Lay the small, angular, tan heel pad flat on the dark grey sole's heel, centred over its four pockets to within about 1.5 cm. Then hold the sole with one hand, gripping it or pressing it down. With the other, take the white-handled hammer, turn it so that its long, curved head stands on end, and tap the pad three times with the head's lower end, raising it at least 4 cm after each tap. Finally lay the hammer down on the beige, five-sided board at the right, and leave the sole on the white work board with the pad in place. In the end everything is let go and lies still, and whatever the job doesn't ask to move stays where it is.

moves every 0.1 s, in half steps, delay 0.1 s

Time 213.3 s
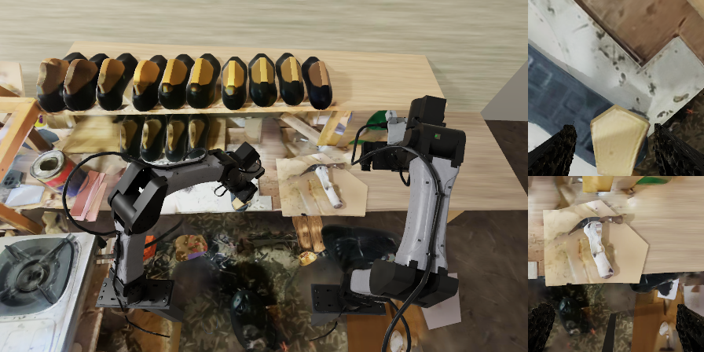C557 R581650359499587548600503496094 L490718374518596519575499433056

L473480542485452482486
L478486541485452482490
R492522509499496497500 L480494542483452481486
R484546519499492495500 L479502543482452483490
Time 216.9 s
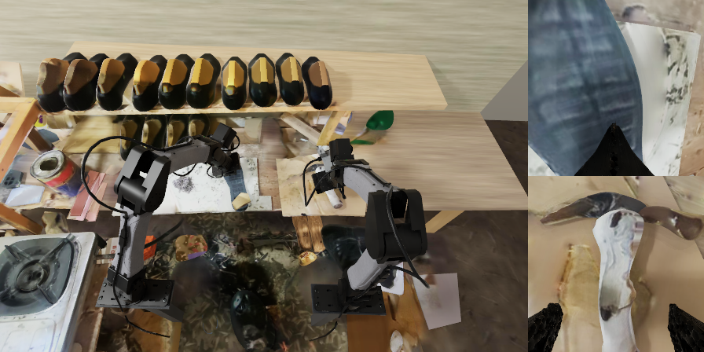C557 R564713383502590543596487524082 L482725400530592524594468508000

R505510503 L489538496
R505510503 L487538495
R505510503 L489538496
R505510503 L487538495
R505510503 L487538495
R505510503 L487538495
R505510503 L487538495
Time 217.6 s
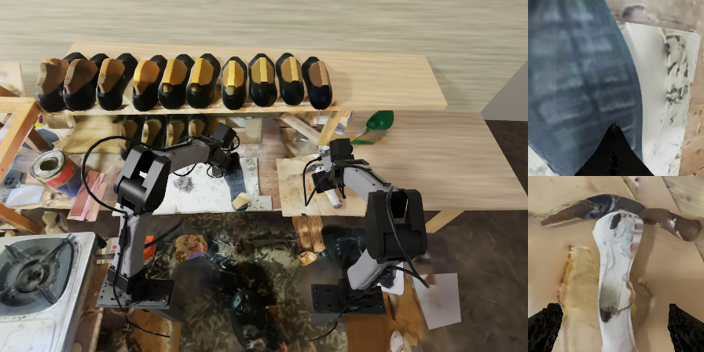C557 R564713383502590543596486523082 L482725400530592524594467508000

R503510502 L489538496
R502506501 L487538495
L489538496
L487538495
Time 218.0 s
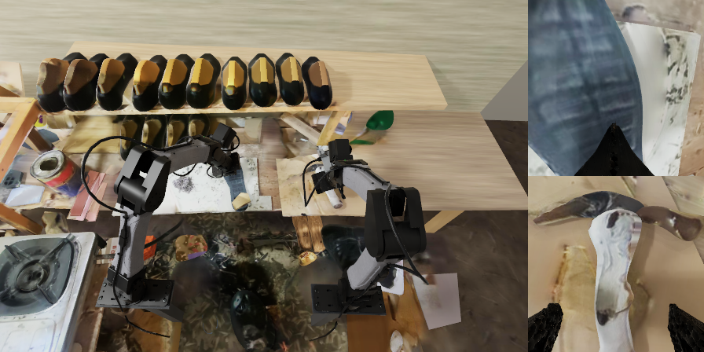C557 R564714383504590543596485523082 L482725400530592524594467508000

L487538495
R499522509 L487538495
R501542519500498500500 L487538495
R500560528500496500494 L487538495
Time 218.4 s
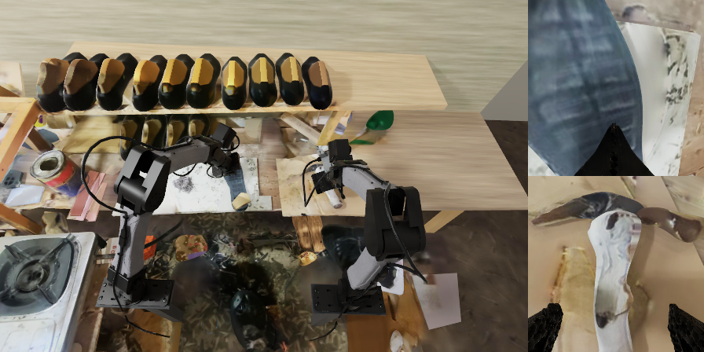C557 R564716384504590543596484524082 L482726400530592524594467508000

R501562533502496501494 L489538496
R500546535506498501495 L487538495
R501532533508498502500 L487538495
R501516526508498502500 L489538496
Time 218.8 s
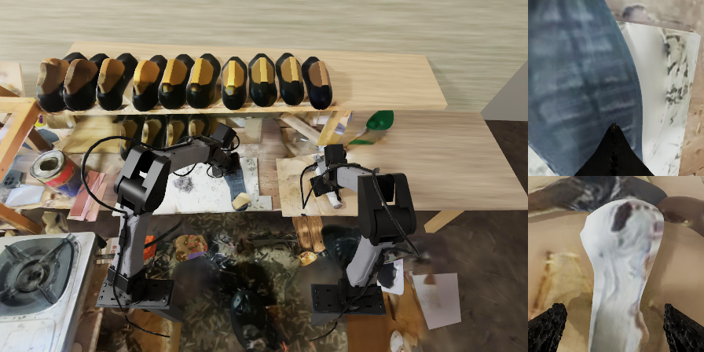C557 R564726387504591541595484526075 L482726400530592524594467508000

R503516518 L487538495
R502516513501500503460 L489538496
R502516508501502503460 L487538495
R501512505499502502460 L487538495
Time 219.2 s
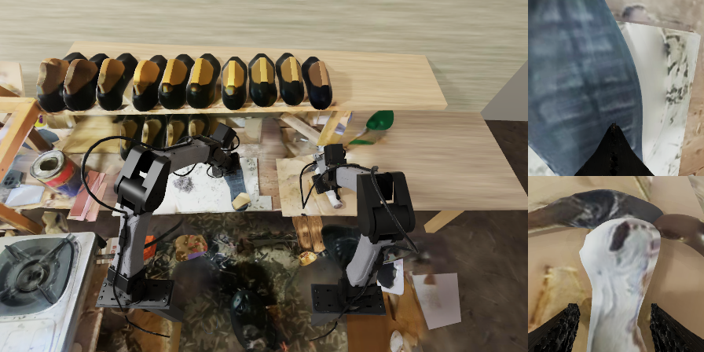C557 R565726390505590544595482526049 L482726400530592524594467508000

R496512500496500507460 L489538496
R494512499496500507460 L487538495
R494512499496500507460 L489538496
R493488496496498511490 L487538495
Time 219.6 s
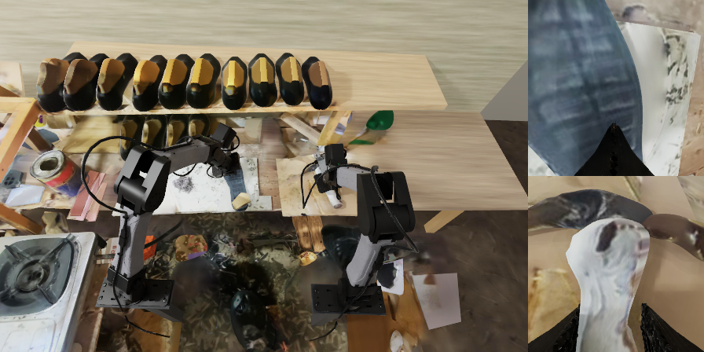C557 R565726390506589545595481525042 L482726400530592524594467508000

R491464492495498516490 L487538495
R489420487493496524490 L487538495
R481376482492494533490 L487538495
R464346479495492544490 L487538495
R467358497505494535490 L489538496
R454346510512494542490 L487538495
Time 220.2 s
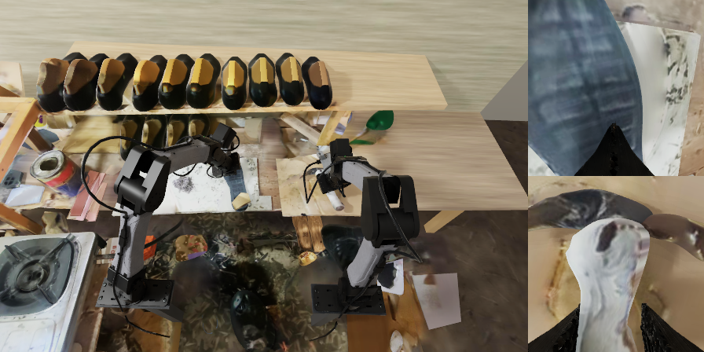C557 R564720384496594533596494528042 L482726400530592524594467508000

R438362507514494548490 L489538496
R422368498510496557490 L487538495
R433382503514498548490 L489538496
R426382503512498551490 L487538495
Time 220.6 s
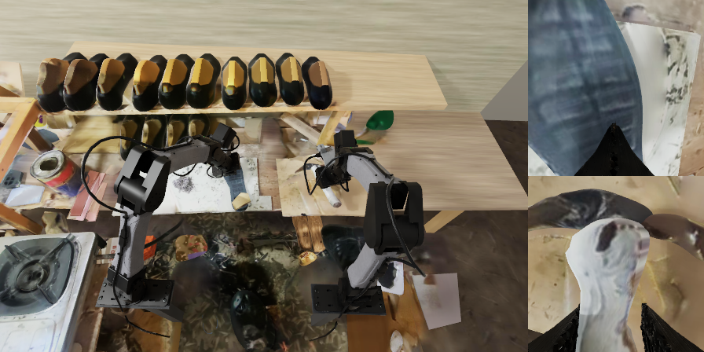C557 R557711381480594529595511530042 L482726400530592524594467508000

R416376504514496555490 L487538495
R427380510516498549490 L487538495
R419372508518496552490 L487538495
R407366504517496559490 L487538495
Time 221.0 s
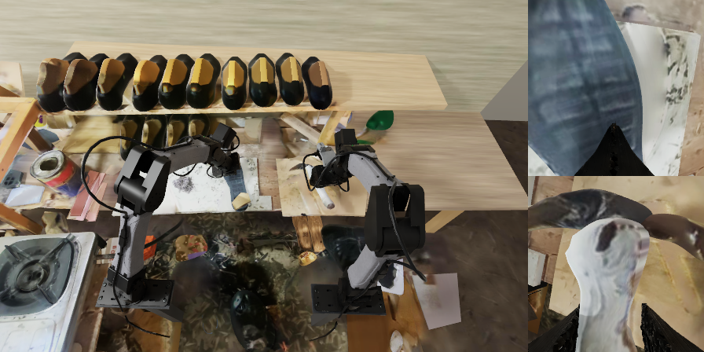C557 R550707378466591525592527528042 L482726400530592524594467508000

R420374506519496551490 L487538495
R437382509520496542490 L487538495
R430378505517496547490 L489538496
R415372499513494556490 L487538495
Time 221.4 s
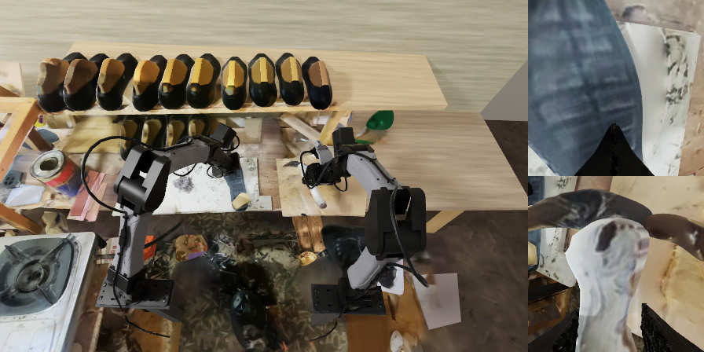C557 R543703377455586524588539527042 L482726400530592524594467508000

R421374500516494551490 L487538495
R432380504519492543490 L489538496
R427374499519494551490 L489538496
R411370494516492560490 L487538495
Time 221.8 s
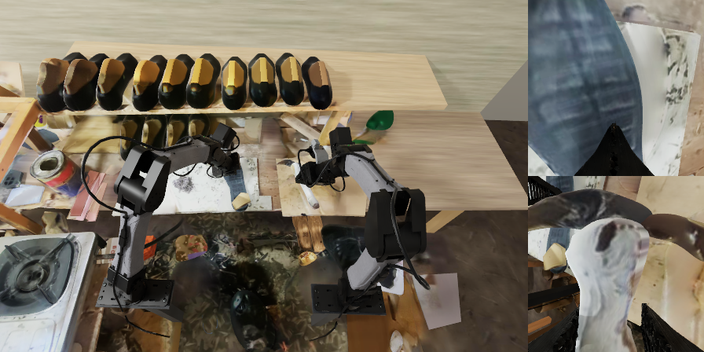C557 R537699375445581521583550525042 L482726400530592524594467508000

R419374496519492555490 L487538495
R436386499519492546490 L487538495
R432394490516492551490 L487538495
R415398483515490562490 L487538495
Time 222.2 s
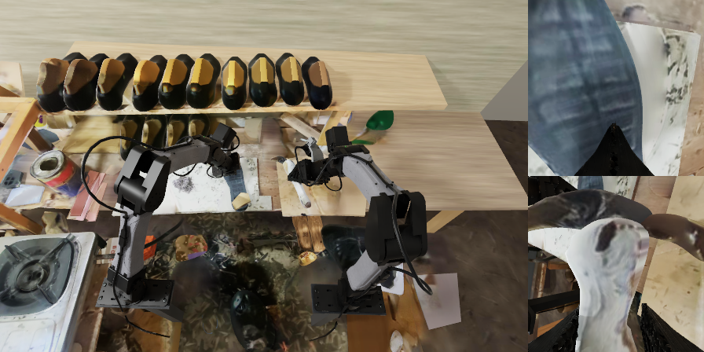C557 R530695374436574521577559525042 L482726400530592524594467508000

R393394472513488573490 L489538496
R381386469513486580490 L489538496
R409380486519486567490 L487538495
R410370491522486569490 L487538495
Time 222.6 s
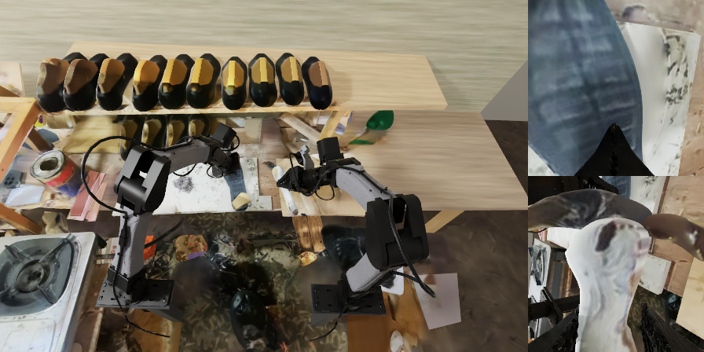C557 R519697368423562517564574519042 L482726400530592524594467508000

R433368503527488557490 L487538495
R424372490525486564490 L489538496
R411372478521482570490 L487538495
R423374480524482563490 L487538495
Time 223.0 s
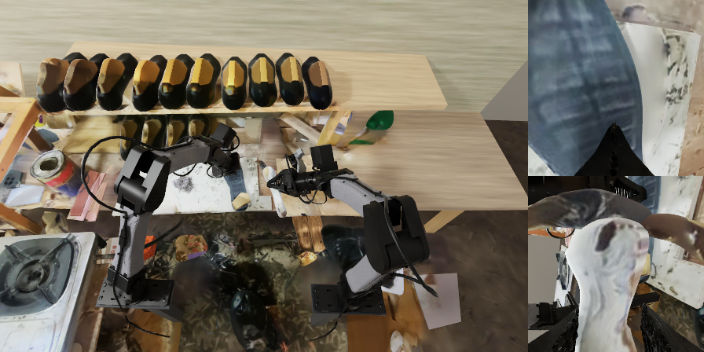C557 R511696367415549519552584515042 L482726400530592524594467508000

R423366480525480564490 L487538495
R446364496530482552490 L487538495
R457372498531482546490 L487538495
R453384489528480547490 L487538495
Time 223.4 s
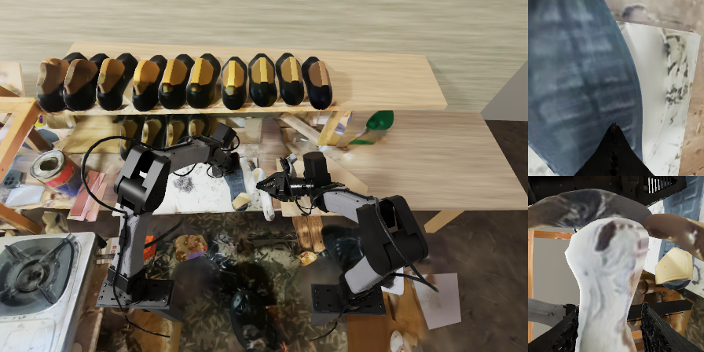C557 R503692365408535519538592513042 L482726400530592524594467508000

R447396480525480547490 L489538496
R444404476524478546490 L487538495
R450404478523480544490 L487538495
R461396487530482541490 L487538495
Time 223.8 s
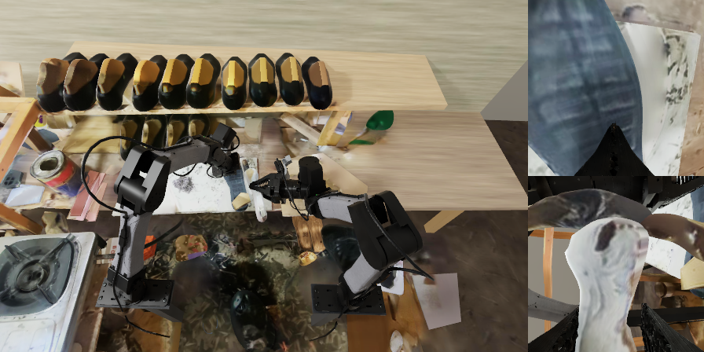C557 R497691363405524518527596511042 L482726400530592524594467508000

R469392489533484538490 L487538495
R472396488533484535490 L487538495
R472404484532486533490 L487538495
R473410482530486532490 L487538495
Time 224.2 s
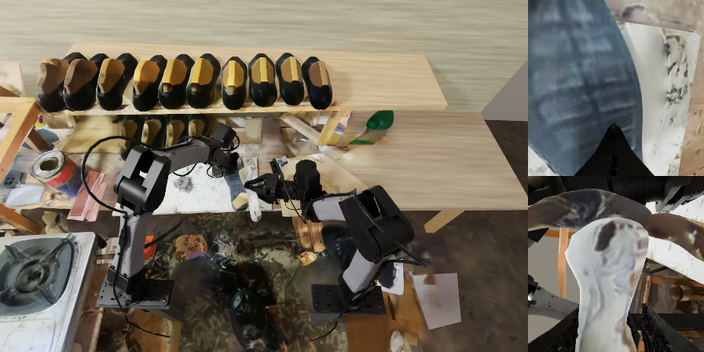C557 R493689362403516517518598511042 L482726400530592524594467508000

R475412483530486532490 L487538495
R480412491529488529490 L487538495
R488412493531490525490 L489538496
R492412493533492522490 L487538495
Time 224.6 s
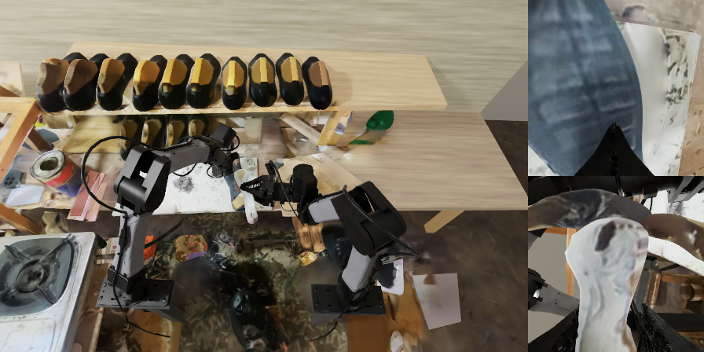C557 R490688361402511514512599510042 L482726400530592524594467508000

R494414494533492522490 L487538495
R494418494533492519490 L487538495
R494420494531492518490 L487538495
R494422494531492518490 L487538495
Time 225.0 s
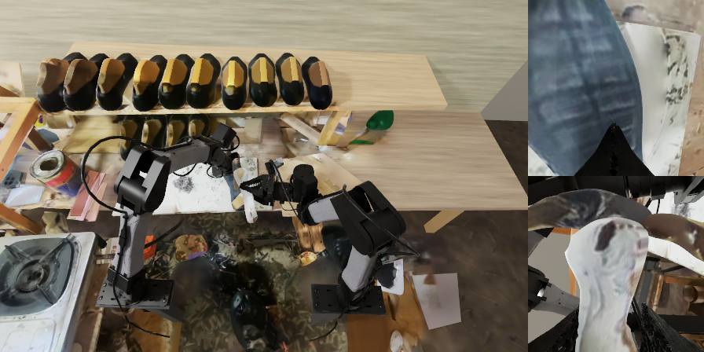C557 R490687361401509514511599511042 L482726400530592524594467508000

R494422494531492518490 L489538496
R494422494531492518490 L487538495
R503450488522494513490 L487538495
R509478480513494510490 L487538495
R511488477511494509490 L487538495
R511508481504494505490 L487538495
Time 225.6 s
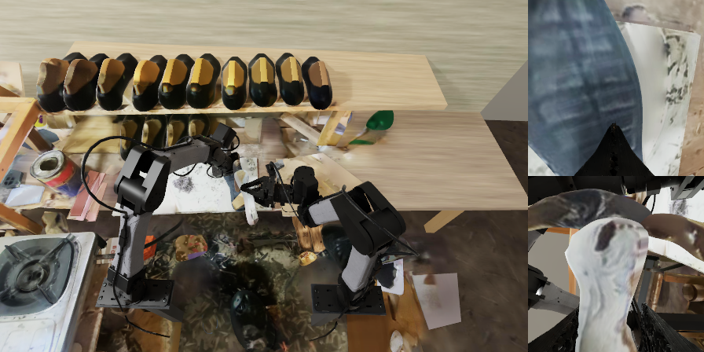C557 R490689359402510514511599509042 L482726400530592524594467508000

R509518489502496504490 L487538495
R506506494506496506490 L487538495
R505526491497494501490 L487538495
R504554489484496495490 L487538495
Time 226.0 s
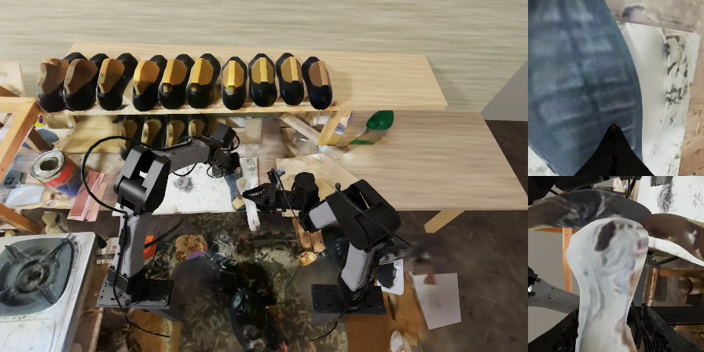C557 R491694357402511514512599507042 L482725400530592524594467508000

R505560487481496493490 L487538495
R508566486476498490490 L487538495
R511572485469498486490 L487538495
R511540490476500490490 L487538495
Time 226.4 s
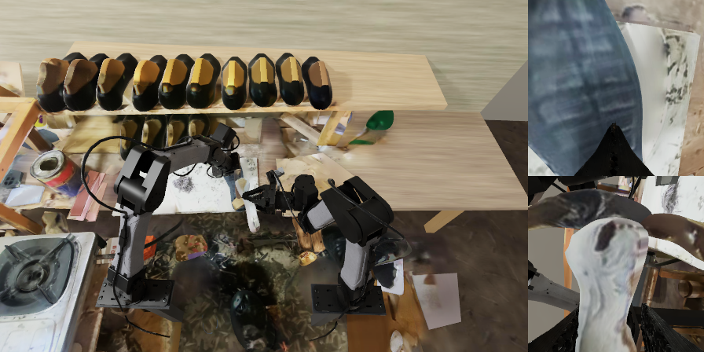C557 R491695357401508512510599512042 L482725400530592524594467508000

R509508493482500494490 L487538495
R505480499491500499490 L487538495
R506480497489500498490 L487538495
R505452499500500504490 L487538495
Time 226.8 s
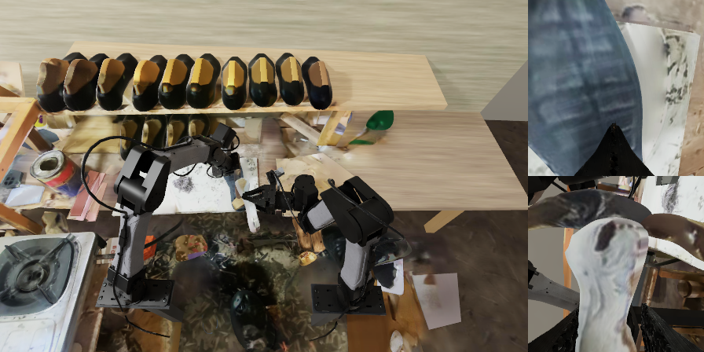C557 R491695357401509512510599512042 L482725400530592524594467508000

R505424499511500509490 L487538495
R505396499521500515490 L487538495
R504396500526498515490 L487538495
R502374504537498520490 L487538495
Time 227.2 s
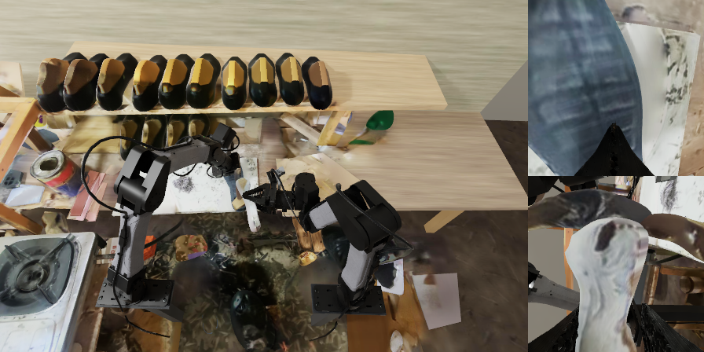C557 R491692356401510512511599508042 L482725400530592524594467508000

R501362505542498523490 L487538495
R499344506548498526490 L487538495
R498356508544498524490 L487538495
R498374508541498522490 L487538495
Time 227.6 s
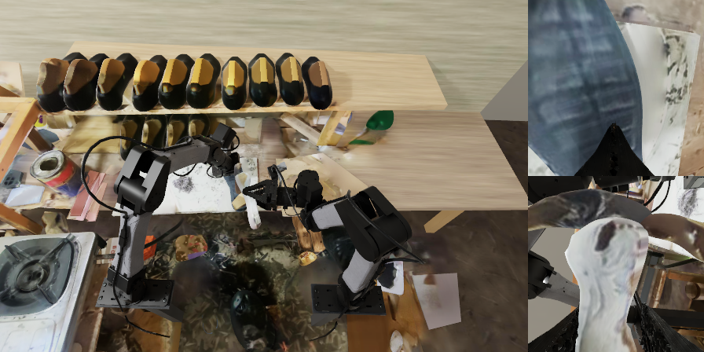C557 R492684356401506513508599515042 L482725400530592524594467508000

R500388507537498520490 L487538495
R501394505535498519490 L487538495
R500426504525498512490 L487538495
R501456503517498510490 L487538495
R501484503509498505490 L487538495
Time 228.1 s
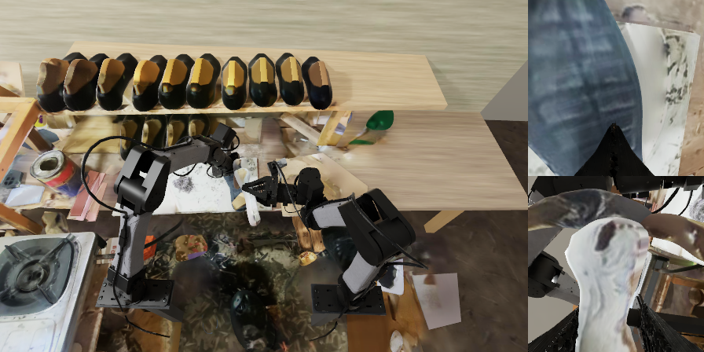C557 R491681356401504513506598518042 L482725400530592524594467508000

R502512504502498501490 L487538495
R502540501494498499490 L487538495
R503556499489498496490 L487538495
R502528501 L487538495
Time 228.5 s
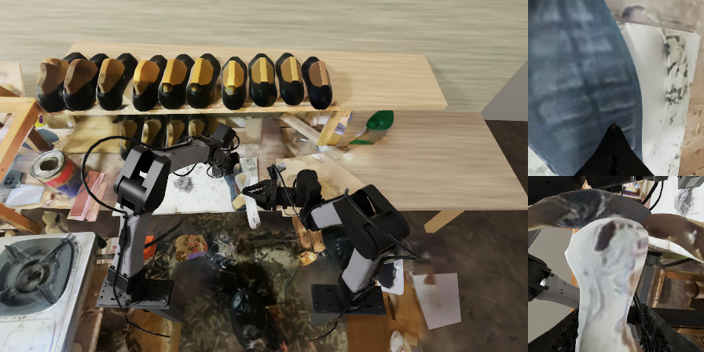C557 R491690356401509512511599509042 L482725400530592524594467508000

R501518503499498502490 L487538495
R502532501494498499490 L487538495
R503562499485500494490 L487538495
R505560499482500492490 L487536495
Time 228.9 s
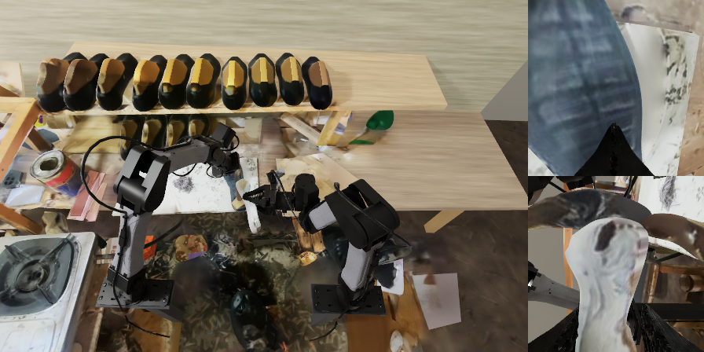C557 R491695356401510511511599508042 L482725400531592524594466508000

R508564495476502490490 L487536495495498504500
R509570496469504486490 L487538495495498504500
R509540501476504490490 L487536495495498504500
R509508505482504494490 L487538495495498504500
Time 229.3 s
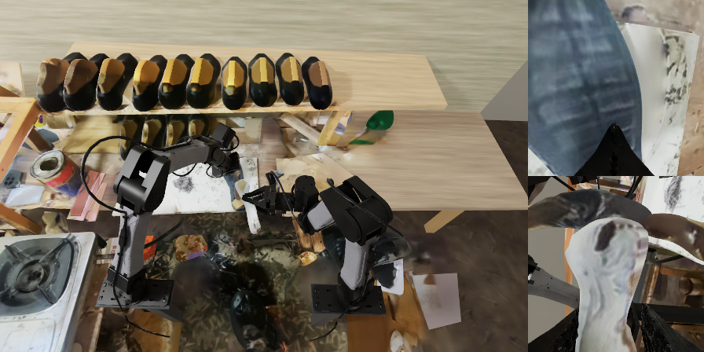C557 R491695355401508510509599513042 L482726400531592524594466508000

R507478509492504498490 L487538495495498504500
R505480508490504497490 L487538495495498504500
R506452506501504503490 L487538495495498504500
R503424506511502509490 L487538495495498504500
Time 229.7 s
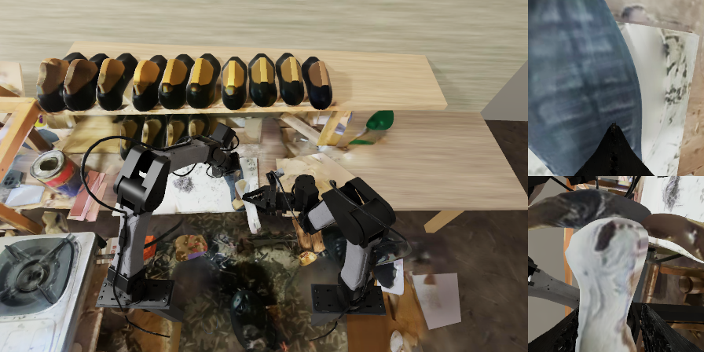C557 R491695355401509510510599511042 L482725400531592524594466508000

R503396506522502513490 L487538495495498504500
R503394506526502515490 L487536495495498504500
R501372510537500520490 L487536495495498504500
R500358512544500524490 L487538495495498504500
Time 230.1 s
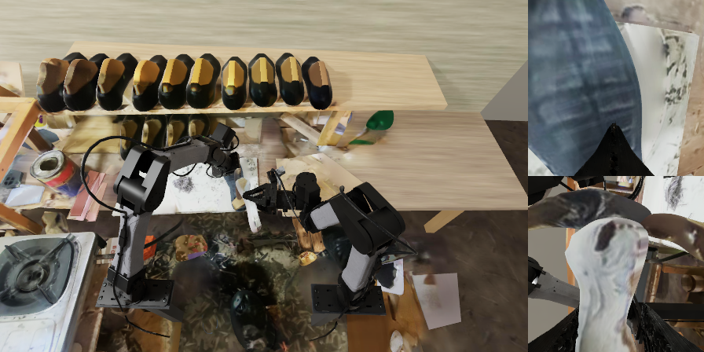C557 R492691355401510511511599509042 L482726400531592524594466508000

R499342513548500526490 L487536495495498504500
R496354514546500525490 L487536495495496504500
R497372512541500522490 L487536495495498504500
R499390509537500520490 L487536495495498504500
